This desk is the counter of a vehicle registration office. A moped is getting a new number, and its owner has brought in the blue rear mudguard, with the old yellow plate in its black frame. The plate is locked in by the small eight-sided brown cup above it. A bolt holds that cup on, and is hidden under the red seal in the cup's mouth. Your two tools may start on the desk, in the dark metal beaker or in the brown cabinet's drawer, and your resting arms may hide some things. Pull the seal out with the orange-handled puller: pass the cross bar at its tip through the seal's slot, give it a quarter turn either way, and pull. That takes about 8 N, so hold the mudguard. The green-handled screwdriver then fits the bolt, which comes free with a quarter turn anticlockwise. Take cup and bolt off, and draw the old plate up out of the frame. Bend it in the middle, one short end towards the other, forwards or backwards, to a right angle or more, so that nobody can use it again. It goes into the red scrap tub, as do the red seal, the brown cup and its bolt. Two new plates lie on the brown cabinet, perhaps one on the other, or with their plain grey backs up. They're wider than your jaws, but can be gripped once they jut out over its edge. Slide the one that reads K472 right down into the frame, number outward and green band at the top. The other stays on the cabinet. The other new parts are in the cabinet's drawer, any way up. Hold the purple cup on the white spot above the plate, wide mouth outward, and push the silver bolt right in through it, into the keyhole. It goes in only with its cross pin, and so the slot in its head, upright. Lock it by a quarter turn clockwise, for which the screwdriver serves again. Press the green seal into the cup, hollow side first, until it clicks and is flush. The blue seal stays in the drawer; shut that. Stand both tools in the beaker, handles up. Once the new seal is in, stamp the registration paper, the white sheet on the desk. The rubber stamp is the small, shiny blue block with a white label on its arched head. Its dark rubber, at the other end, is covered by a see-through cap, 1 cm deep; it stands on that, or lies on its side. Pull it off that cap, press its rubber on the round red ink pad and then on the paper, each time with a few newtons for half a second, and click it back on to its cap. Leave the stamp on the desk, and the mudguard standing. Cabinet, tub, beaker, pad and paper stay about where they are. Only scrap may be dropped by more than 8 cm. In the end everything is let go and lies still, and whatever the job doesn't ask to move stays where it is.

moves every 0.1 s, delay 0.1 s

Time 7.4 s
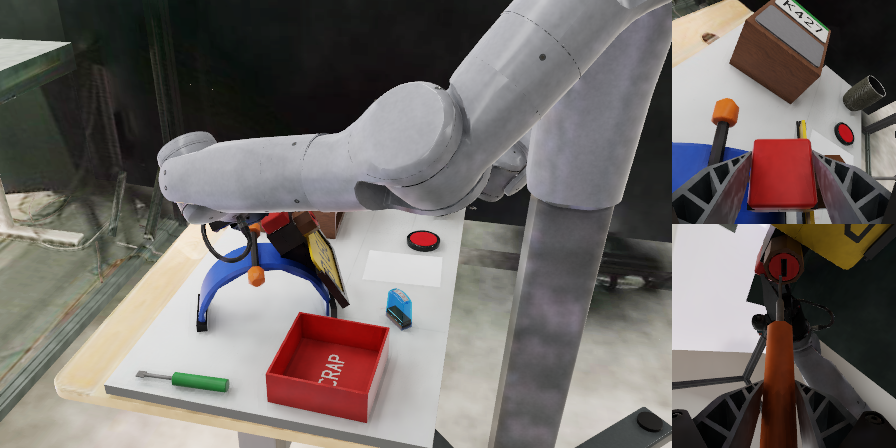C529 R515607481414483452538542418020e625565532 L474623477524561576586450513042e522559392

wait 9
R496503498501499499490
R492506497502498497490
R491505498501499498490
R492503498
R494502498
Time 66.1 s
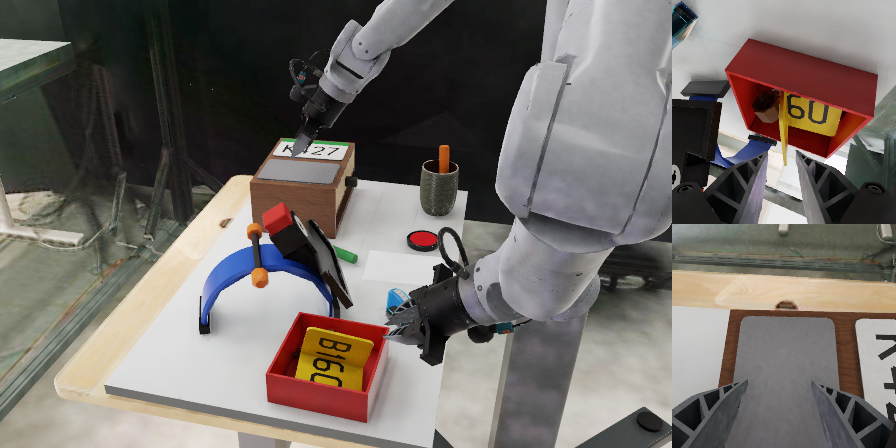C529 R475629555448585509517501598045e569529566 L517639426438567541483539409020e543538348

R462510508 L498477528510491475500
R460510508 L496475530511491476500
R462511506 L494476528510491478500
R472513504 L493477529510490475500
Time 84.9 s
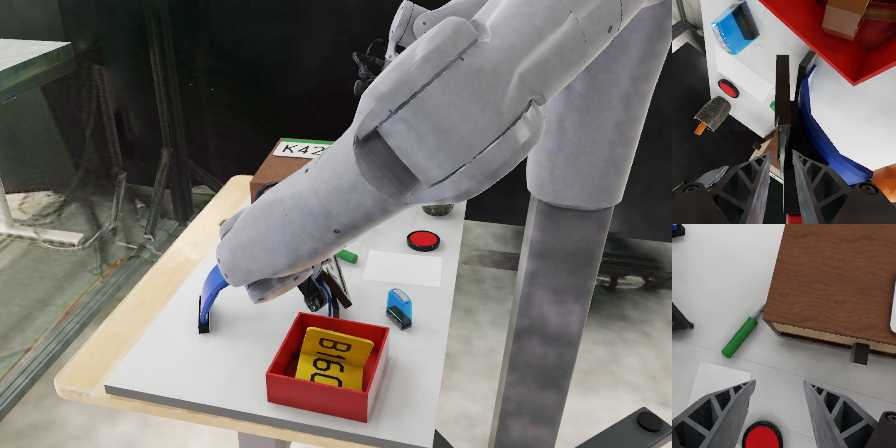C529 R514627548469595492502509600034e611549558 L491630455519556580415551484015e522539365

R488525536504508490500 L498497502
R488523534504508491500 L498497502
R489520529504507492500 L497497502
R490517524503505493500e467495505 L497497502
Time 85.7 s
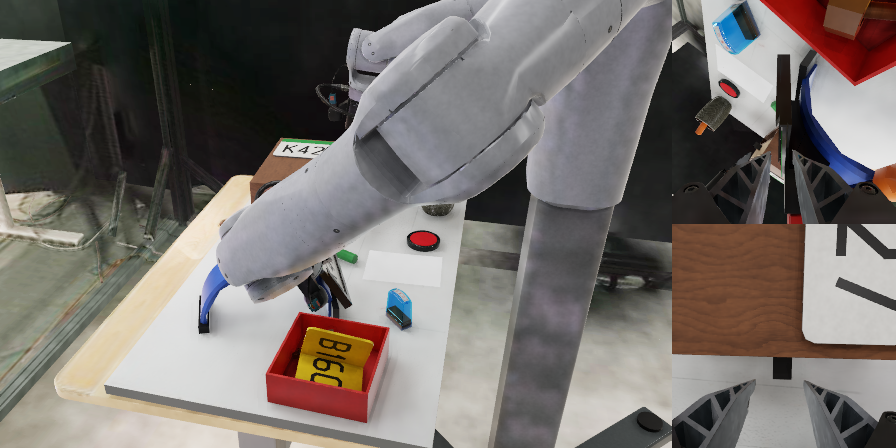C529 R509642565488599502518500598034e590548562 L491630455519556580415551485015e522539365

L498498501
hold
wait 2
R500504501
R499508501
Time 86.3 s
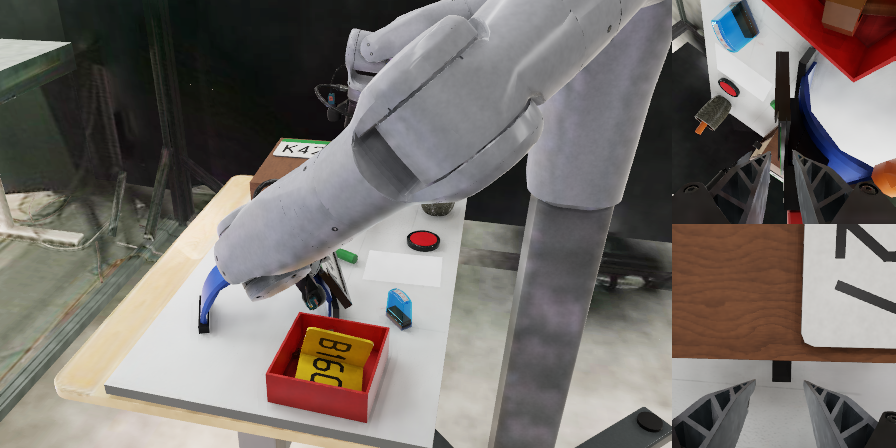C529 R509643565488599502518500598034e588548562 L491630455519556580415551485015e522539365

R498515501
R497519500e487498500
R498518499e486496501
R497513503
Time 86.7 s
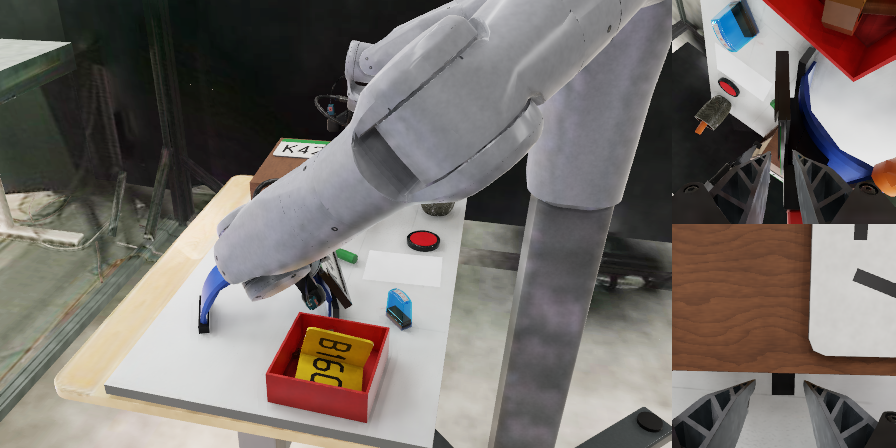C529 R509649565488599502518501598034e586548562 L491629455519556580415551485015e522539365

R497509502
R498507499
R499504500500500500466e494495502
R499501500500500500466e494492504
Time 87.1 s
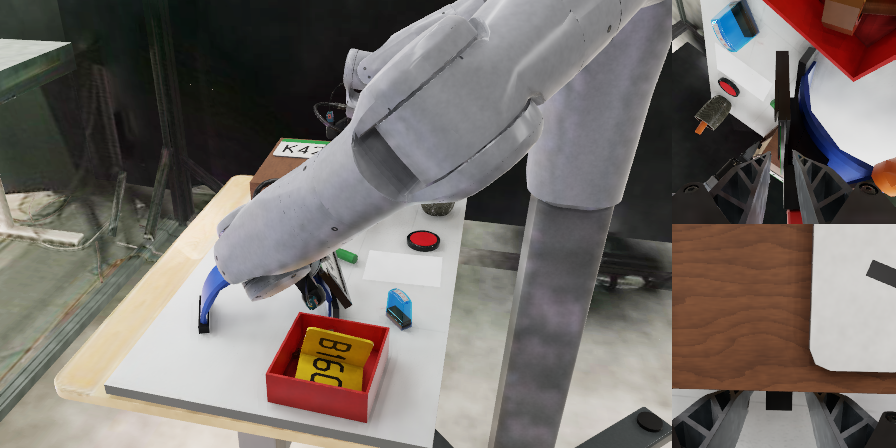C529 R508653565488599502518500598021e583548561 L491629455519556580415551485015e522539365

R499498503501500500480
R498498501500500501485
R502499499500500501485
R506499499500500500485
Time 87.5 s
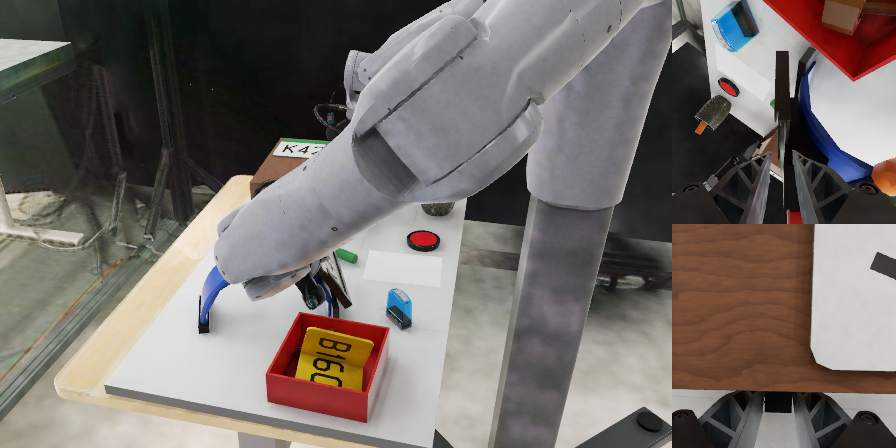C529 R509653565488599502518500598016e583546563 L491629455519556580415551485015e522539365

R516499497e509488509
R525499495e516483512
R532498495
R535499494
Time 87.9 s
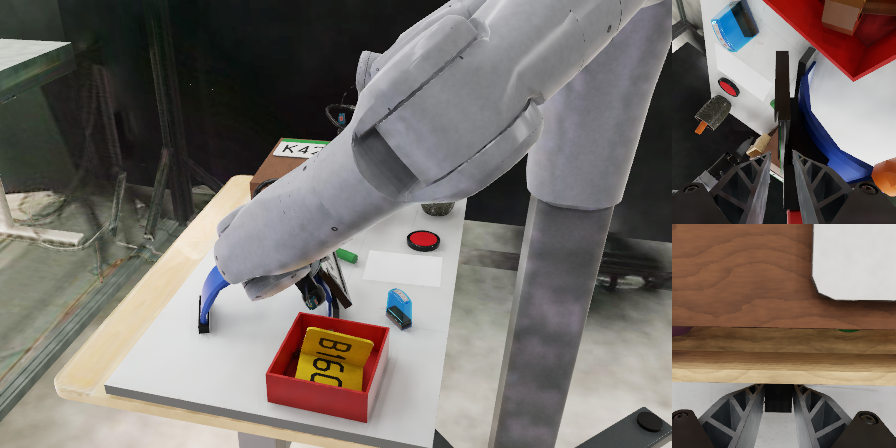C529 R516653564488599502518500598016e587543565 L491629455519556580415551485015e522539365

R536499494
R537499494
R532499495
R528499496
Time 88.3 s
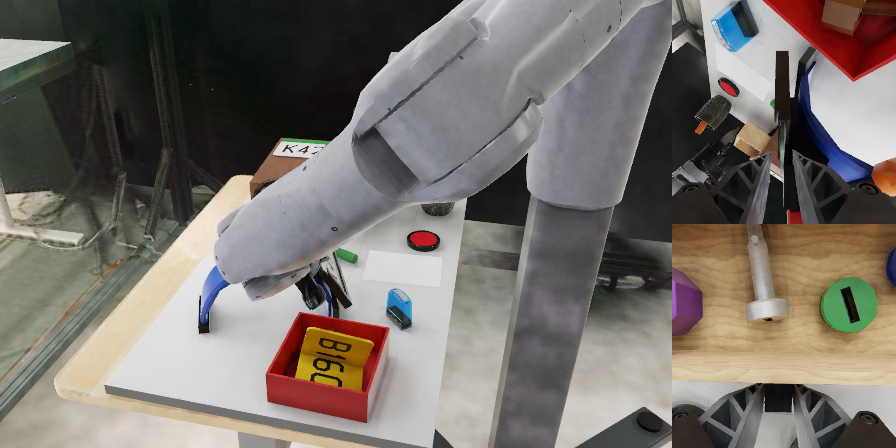C529 R531653561488599502518500598016e596536568 L491629455519556580415551485015e522539365

R520499497
R514499498
R507499499500500500515
R502500500500500500515
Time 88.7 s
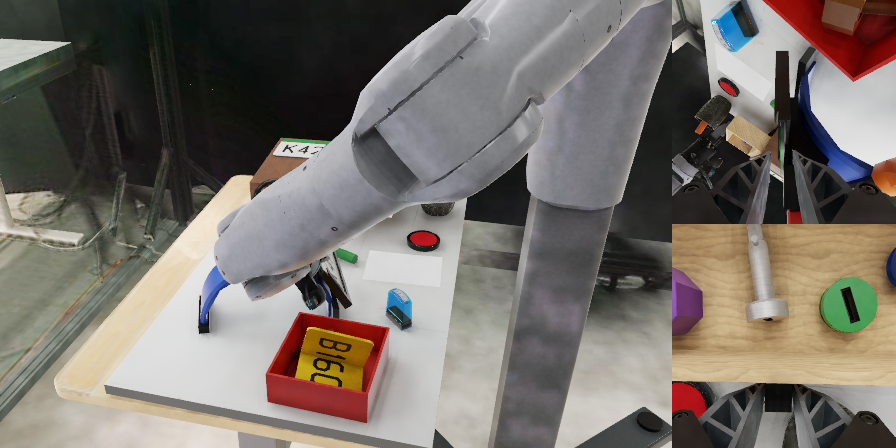C529 R537653560489599502518500598017e599533570 L491629455519556580415551485015e522539365

R500493501500500501512
R500485501
R499474502501500501510
R498466503501500502510
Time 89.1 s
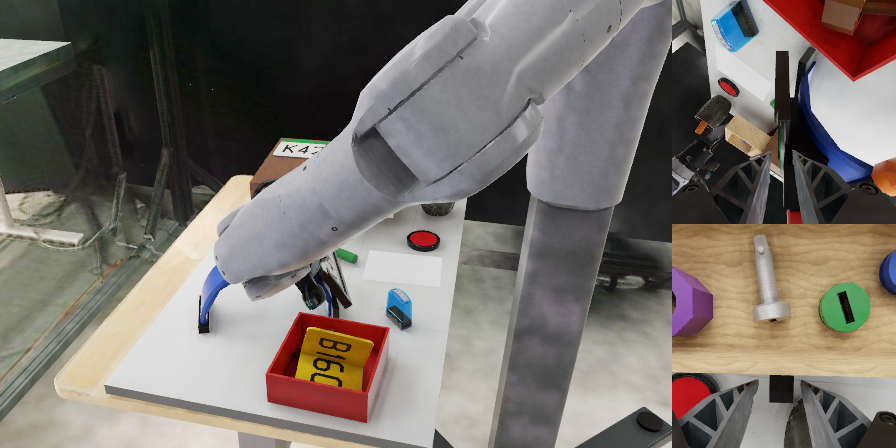C529 R538647559488599502518500598034e601528571 L491629455519556580415551485015e522539365

R496466504501500503506
R496469505501500503500
R496477504501500503500
R496484504
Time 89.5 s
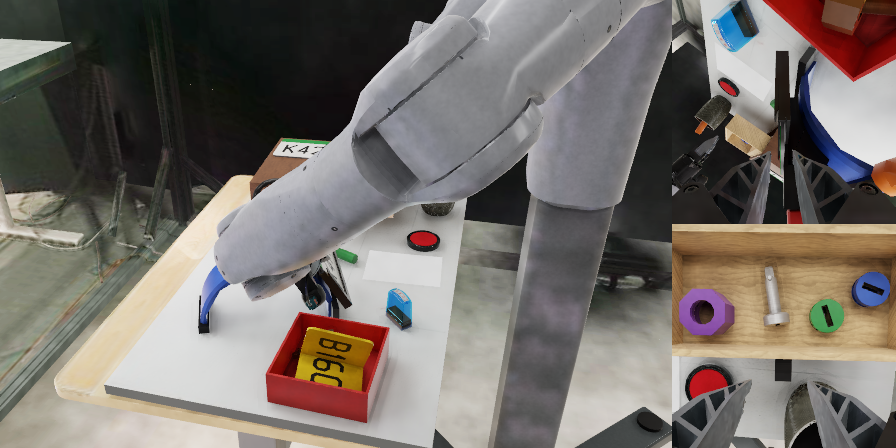C529 R537637560485599502518501598039e603521572 L491629455519556580415551485015e522539365

R498492502
R499496502
hold
hold
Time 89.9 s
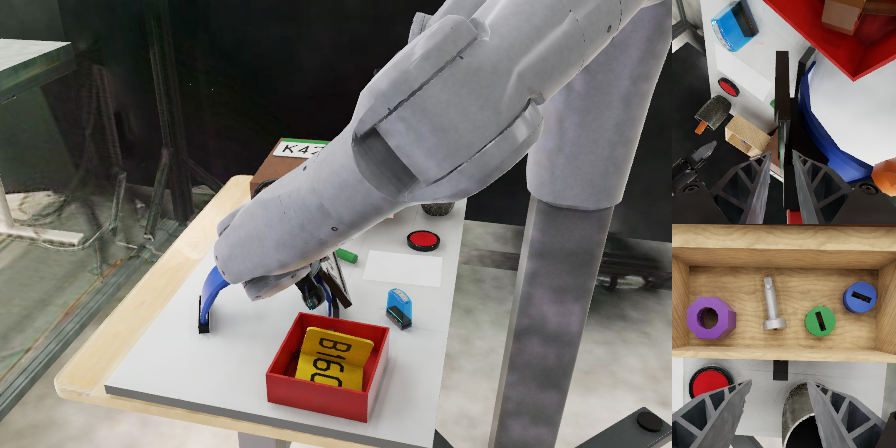C529 R536634561484599503518500598039e604518573 L491629455519556580415551485015e522539365

hold
hold
R496501498499491501510 L503494507500498502539
R494501496498482502510 L506488513500496503539
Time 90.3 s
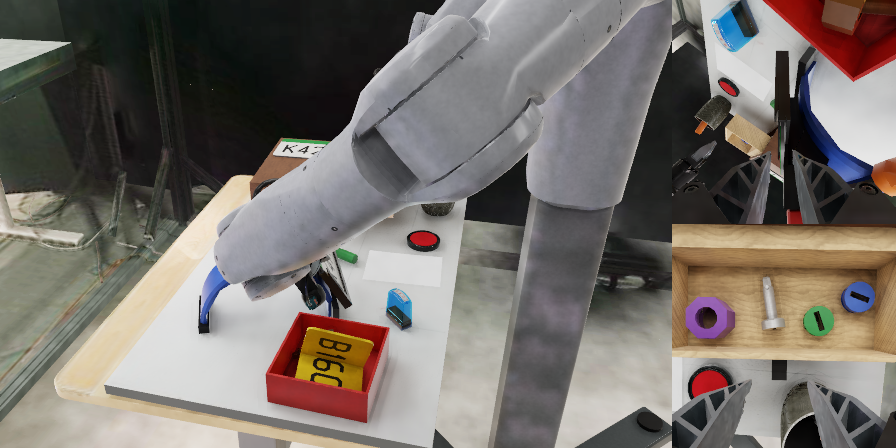C529 R535633560483598501512501599044e604518573 L491629456517557580415549483030e523538364

R492503495497471503505 L511482519502495503525
R490505493496462503500 L512480522502494504506
R489505493496460502500 L516484527502492504500
R487504493496460503500 L520489530503491504500
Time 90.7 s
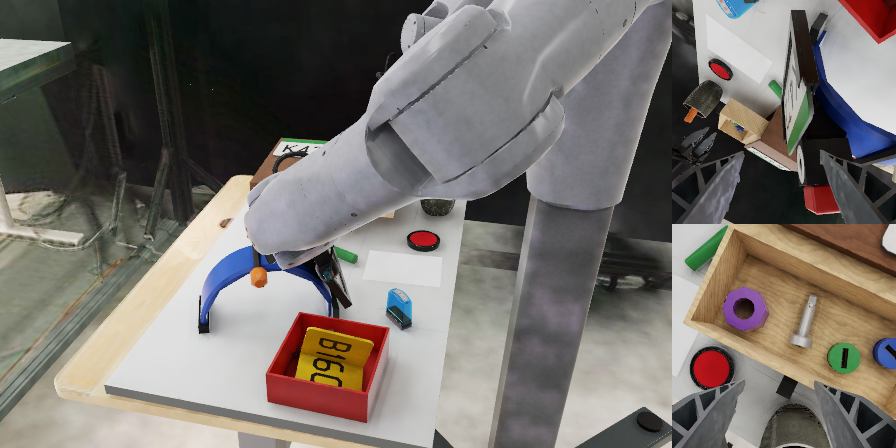C529 R532635557482597486460506592049e602521572 L493622465505556582413543475055e525537361

R485504492495460503500 L526492538503490505500
R485504492495460503500 L528493544503488506500
R484504491495459504500 L533494551505488506500
R484504491496459504500 L534496552505488506500
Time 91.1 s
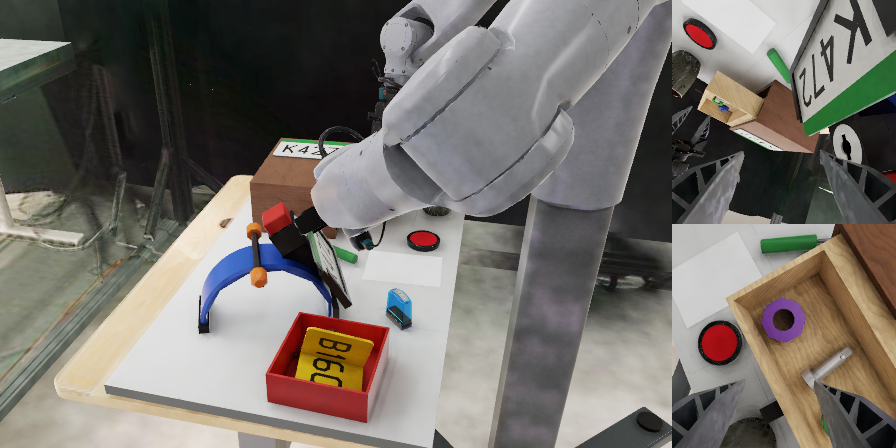C529 R528636554492595471414508551049e595528571 L499618482482552583414534461055e527543364

R483504491496459503500 L533498549504489506500
R483504490495459503500 L532499545503490505500e513540531
R482504490495459504500 L528500537503491504500e515536529
R483504490495459504500 L524500532503492502500
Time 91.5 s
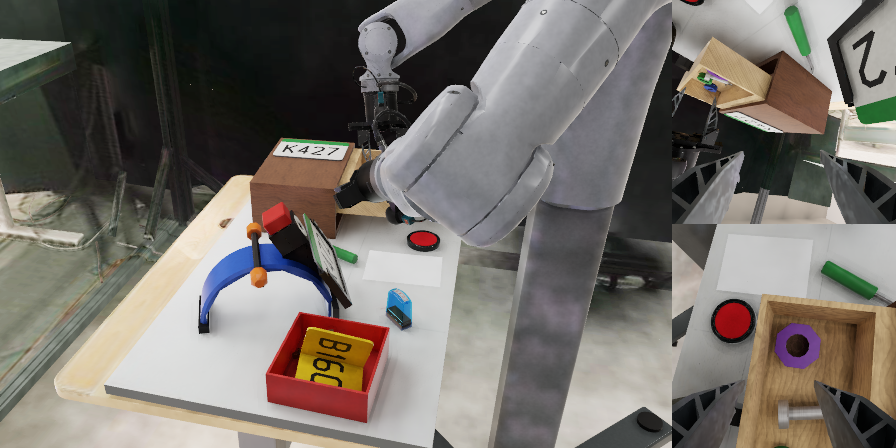C529 R523638551509593464401506490049e582536567 L509617500464546581418527449055e529556375

R485503490496465503500 L517502522502494502500
R486503491497470502500 L514502516501496501500
R490503493497478502500 L509504507
R492502495498485502500 L507503502
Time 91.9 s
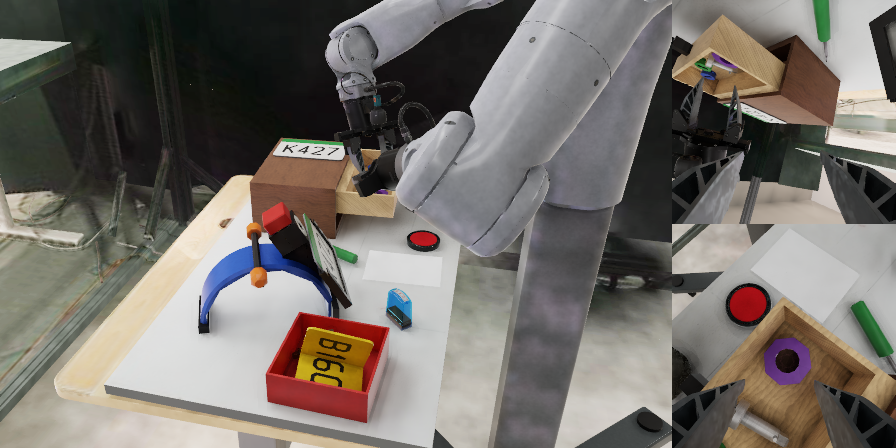C529 R519639548521591466415500448049e572540563 L512616507457542580421525444055e531563382

R497502498500493500500 L504504498
R498501499 L504504498
L504504498
L504504498
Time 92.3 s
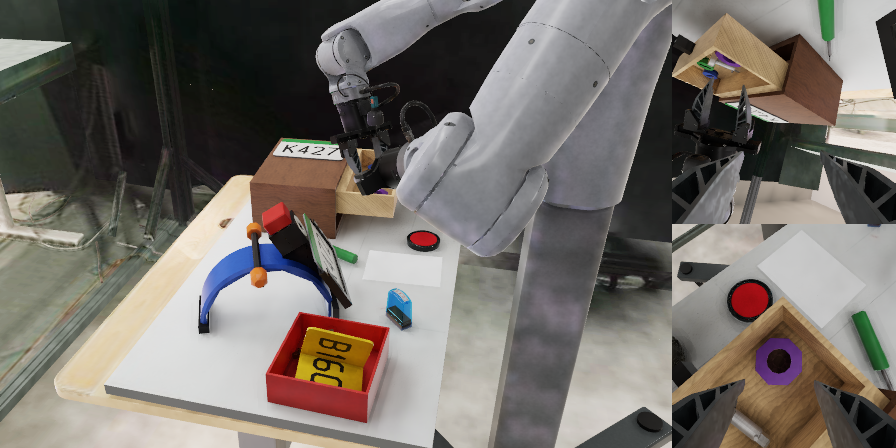C529 R518639547523591467418500443049e569541562 L513616507457543580421525444055e532563383

L502503499
L501502499
hold
hold
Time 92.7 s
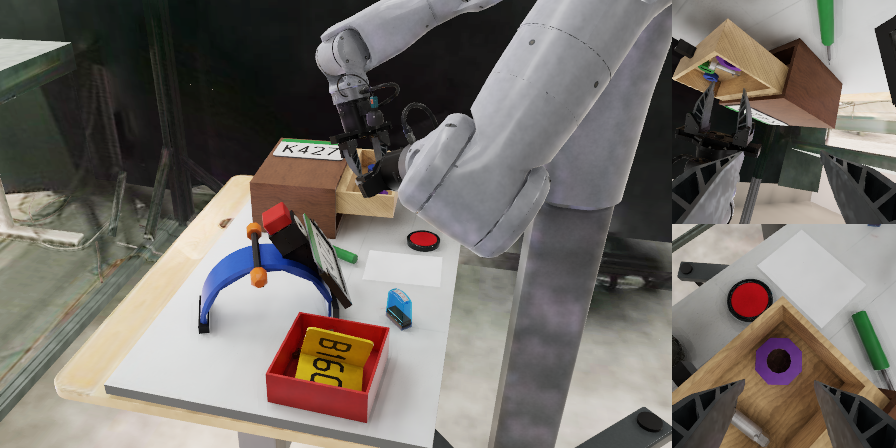C529 R518639547523591467418500443049e569541561 L513617507457543579421526444055e532563383

hold
R502504498
R504508497
R507515494
R508520493
R508519492
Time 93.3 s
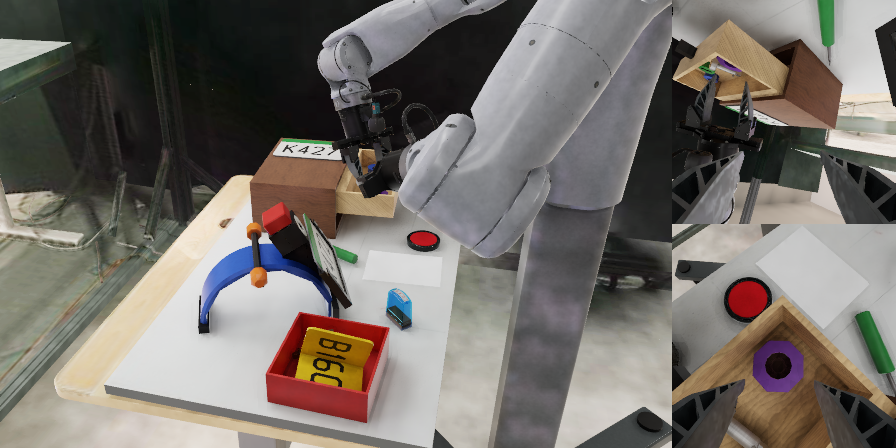C529 R519644546523592467418500443049e569543560 L513617507457543579421526444055e532563383

R506516493
R504512495
R504509497
R502505498499500500460
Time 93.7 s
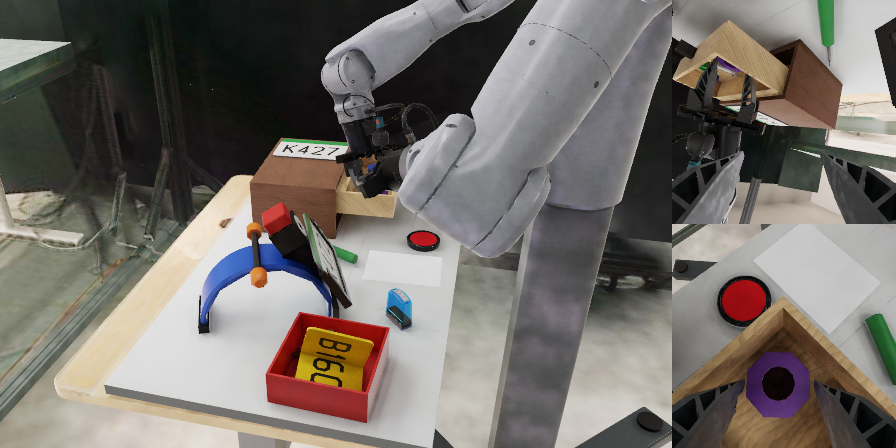C529 R521649544523592467418500443049e568545559 L513617507457543579421526444055e532563383

R502502499499500500460
R501501499500500500460
R501501499500500500460
R501501500500500500460
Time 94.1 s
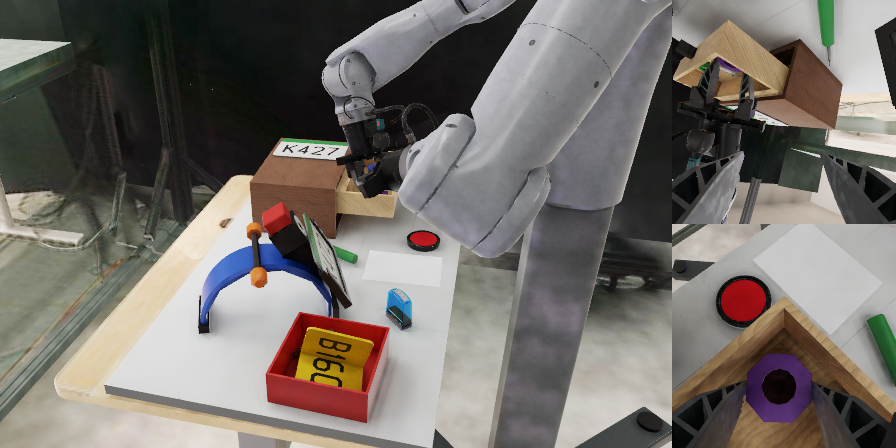C529 R521649544523591467418500443042e569545559 L513617507457543579421526444055e532563383

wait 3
R501490499 L494506512
R501479499 L487512524
R498467500501505498490 L483513531
R494460500501510496490 L481512532
